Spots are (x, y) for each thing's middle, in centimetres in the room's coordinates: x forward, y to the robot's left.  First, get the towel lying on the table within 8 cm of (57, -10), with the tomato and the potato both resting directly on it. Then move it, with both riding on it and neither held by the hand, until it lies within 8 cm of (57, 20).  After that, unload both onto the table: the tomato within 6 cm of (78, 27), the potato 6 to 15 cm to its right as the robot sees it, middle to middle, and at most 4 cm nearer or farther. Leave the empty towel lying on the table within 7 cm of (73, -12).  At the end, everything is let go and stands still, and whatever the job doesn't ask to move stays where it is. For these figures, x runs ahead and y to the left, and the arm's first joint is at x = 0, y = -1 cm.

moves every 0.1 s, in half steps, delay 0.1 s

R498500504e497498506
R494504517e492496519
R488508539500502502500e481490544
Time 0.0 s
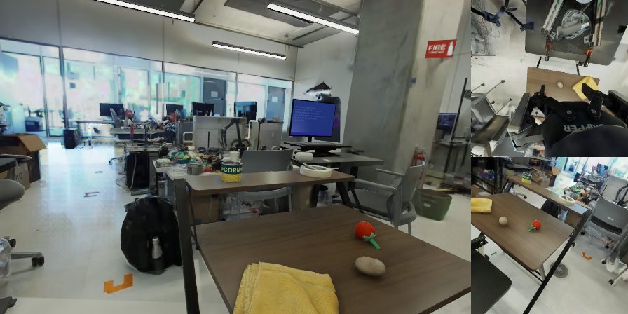C510 R612487334505600504419506442089e650392223

R479518568e468486575
R469528597498504502500e454484612
R464542625496508502500e440486644
R460560649494510503500e431494674
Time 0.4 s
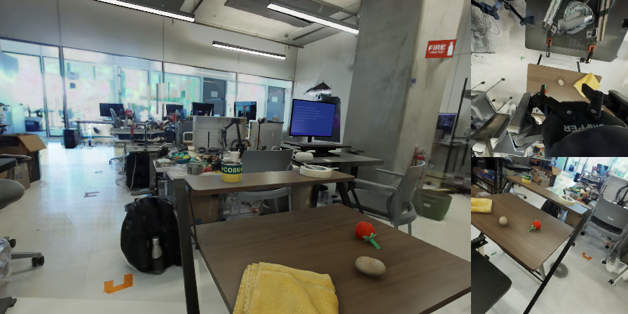C510 R610489340504600505419507442089e648391229

R456580664492510503500e423508695
R455602676492512503500e421526711
R454624682494510503500e420548719
R454644682494510503500e422570719
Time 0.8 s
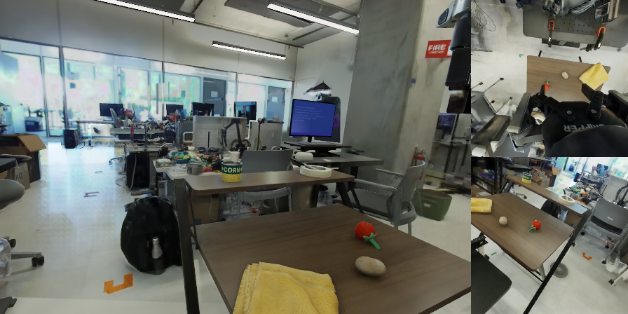C510 R605499360503600504416505446089e639392252

R459662677494510503500e427592713
R464676667496510504500e434612704
R473686656496510504500e441628689
R479690641498510504500e451638670
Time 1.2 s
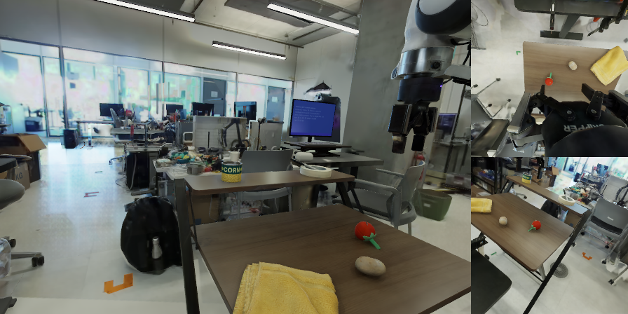C510 R600523381502600502414503449089e629402279

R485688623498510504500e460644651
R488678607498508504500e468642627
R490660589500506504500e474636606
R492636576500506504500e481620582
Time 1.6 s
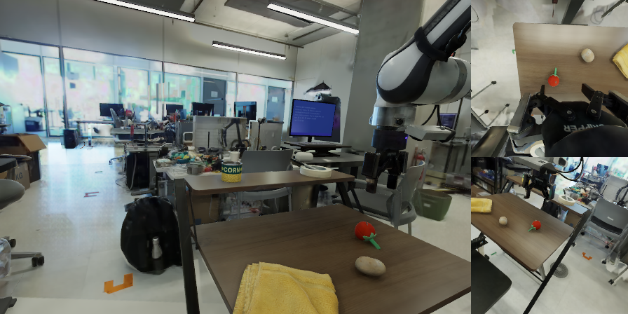C510 R599554396502600499411501453089e623421300

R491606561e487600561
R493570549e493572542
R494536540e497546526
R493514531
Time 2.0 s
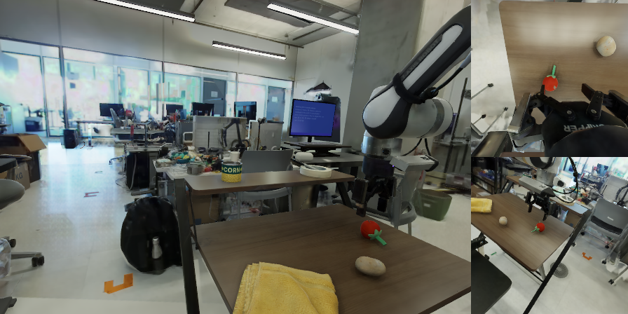C510 R599568401502600499411501455089e621432308

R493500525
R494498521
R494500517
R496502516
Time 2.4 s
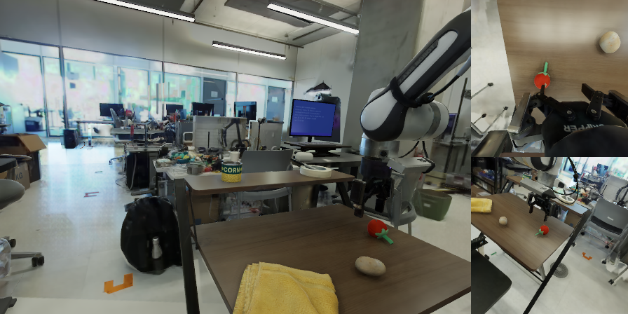C510 R599568402501600499411501455089e621434309

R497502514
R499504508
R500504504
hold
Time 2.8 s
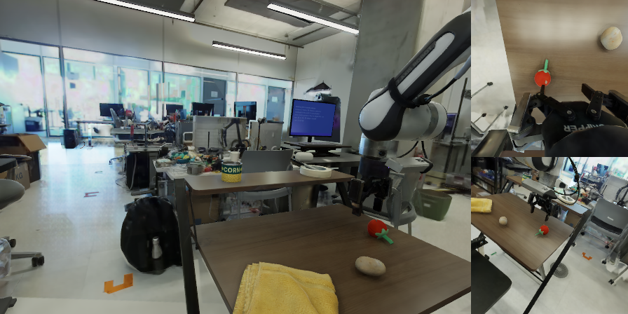C510 R599568404500600500411500455089e621435309

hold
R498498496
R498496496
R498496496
